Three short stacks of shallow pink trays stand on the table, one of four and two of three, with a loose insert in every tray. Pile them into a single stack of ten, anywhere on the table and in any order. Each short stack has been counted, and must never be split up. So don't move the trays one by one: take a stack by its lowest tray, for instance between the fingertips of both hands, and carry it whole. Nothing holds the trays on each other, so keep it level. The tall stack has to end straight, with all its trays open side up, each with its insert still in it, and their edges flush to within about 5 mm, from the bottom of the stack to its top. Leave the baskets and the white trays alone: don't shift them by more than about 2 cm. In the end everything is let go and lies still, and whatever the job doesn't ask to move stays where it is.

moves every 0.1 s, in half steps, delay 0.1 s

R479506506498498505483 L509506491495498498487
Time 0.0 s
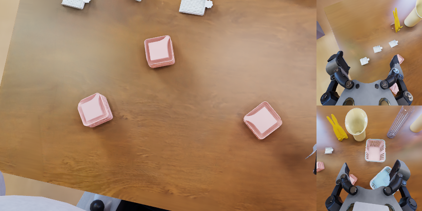C577 R558663281524559577596499471121e516658165 L419657341551556565579499439121e388654228

R458510514497498513484 L517512480490496494487
R439516521496496518460 L526518471487496491465
R431520523496494518467 L527526469482494491472e496500479
R429520524496494518479 L529526468483494493482e489500479
R431524523495496521463 L526530467483496493467
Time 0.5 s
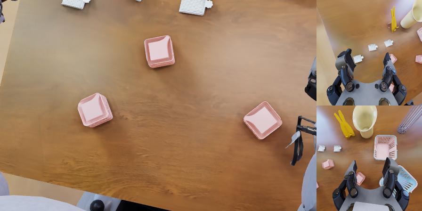C577 R544668285514565575596510474075e513659169 L424661336551561561582486445083e390655225

R431526523495496521467 L526532467482494491469
R431526523495494521478 L526534467482494491480
R456516515497496513494 L518522478490498494500e483498484
R458518514497498513467 L516524479488496495468e475496486
R445528516495496516468e496500509 L517536471483494493468
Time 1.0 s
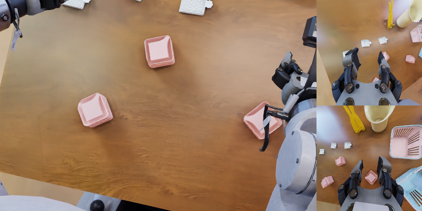C577 R531673289502569573594523475031e508659173 L429668329552565556584474452042e390655220

R432534521494494519479e493500513 L526542467479494490479
R460520513496496511495 L516528479486496494495
R458520514497498513488 L516528479487496493479e487498488
R448528517497498517489 L520538472484494490480e486496485
R434536520495494521500 L523550466479494490491
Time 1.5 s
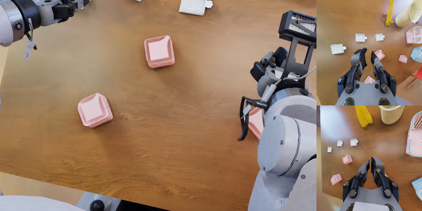C577 R520679292492571570591534477002e506659176 L434675324555567550583462460005e390654217

R460524513495496512500 L514530479486496494500
R461522515496498511500 L517530480486496494500
R448530517496496515500e495498512 L521540476482494491500e495498489
R434540520495494521500e492498515 L527548469479492488500e494498487
R463526512496498511500 L512532479487496496500
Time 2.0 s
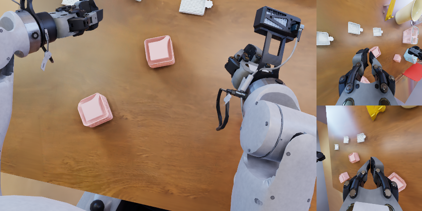C577 R505688297478572566586546479000e502659179 L439686317558570542582449473000e391654214

R462524513497498513500 L514532479486496494500
R449532519496496518500 L521542476481494489500
R438542520492494520500 L526552471479492488500
R462524514496498511500 L516532483486494494500e496498496
R463524516497498513500 L518532482486496494500e493500499
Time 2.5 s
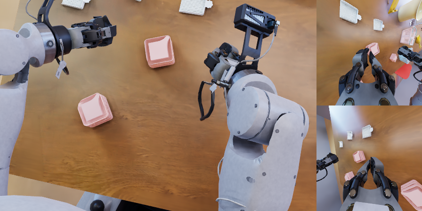C577 R495696300468571563581555479000e499658183 L443694312560571536579441484000e392654212

R453532519496496515500e504498521 L520540481484496490500
R449536519495496516500e507498523 L524546477481494489500
R464526513496496511500 L517532485486494494500
R472522512496498511500 L515524490488494495500
R473518513498498510500 L516520492490496494500
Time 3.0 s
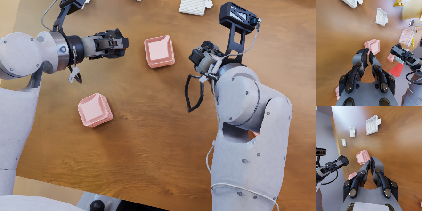C577 R485703303458569560574564479000e499658187 L447703308563572529576435495000e394654212

R477514512497498508500 L513518491493496495500e497500504
R480510510498498505500 L509514496494496496500e493500504
R485508510500500504500e515500508 L507516492495500498500
R488508508500500504500e519502506 L506512495495500498500
R493510504498498501500 L507508496496498497500
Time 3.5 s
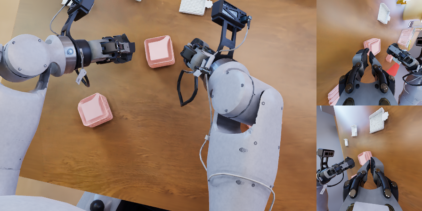C577 R479706306453566558570568479000e500657191 L450707306565571526573432502000e394654212

R491508504499498503500 L507508496496498497500
R487506506 L507510496495498498500
R489506505499500503500 L505508497
R493502504 L504504498
R497498504e511500504 L504502498
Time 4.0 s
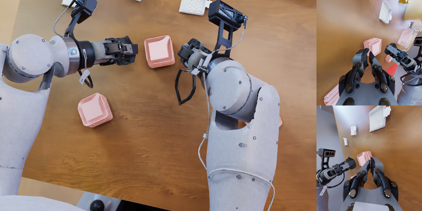C577 R477708306451566557569569479000e501657192 L451709306566571525573431505000e395654213

Re512500501
hold
hold
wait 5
R498510519 L499510498
R495520538 L500520496
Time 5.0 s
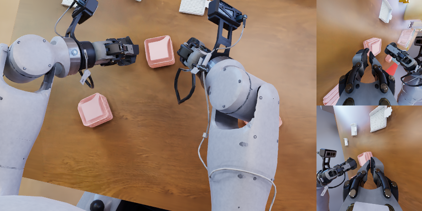C577 R477709308452566557569569479000e502657194 L451709306566571525572431504000e395654213

R491528540 L501532493
R493528530 L503534492499500498500
R495526521 L502530495
R492520511499498503500e514494520 L505524497
R491518504e514496511 L508520503
